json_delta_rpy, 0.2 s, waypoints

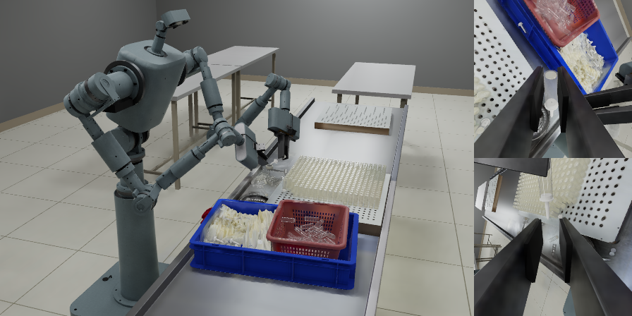R 456 47 223, 29 72 -64, 32 -70 -64, 18. L 526 80 241, 16 -63 -76, -53 -70 47, 14. Camera 973 -1678 889, -32 88 -34, 94 34 0

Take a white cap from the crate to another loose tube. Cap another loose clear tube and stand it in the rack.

{"right": {"position": {"x": -9.7, "y": -49.4, "z": -7.5}, "rotation": {"roll": -5.6, "pitch": 3.5, "yaw": -1.2}, "grip": 0.21}, "left": {"position": {"x": -5.2, "y": 9.8, "z": -9.8}, "rotation": {"roll": 9.0, "pitch": -0.8, "yaw": 9.6}, "grip": 0.00}}
